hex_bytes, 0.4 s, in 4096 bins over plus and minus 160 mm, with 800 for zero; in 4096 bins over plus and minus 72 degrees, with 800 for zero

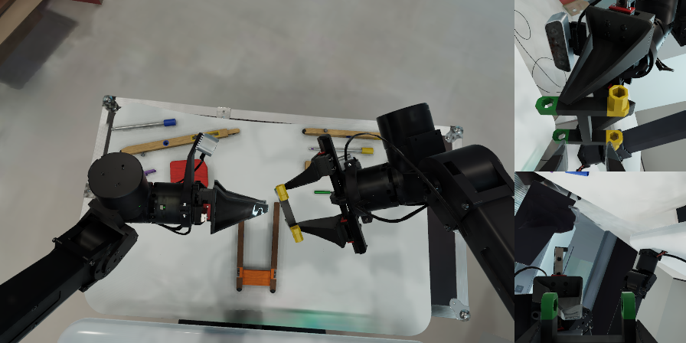R 52 501 61, -85 51 -13, 34 33 -88, 57. L 0 488 59, 99 11 -1, 11 -95 -31, 24. Camera 759, 0 98 22, 100 0 0

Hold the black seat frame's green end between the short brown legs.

7FE7FD8037F8802804D097F98077FA7FF800801BAA
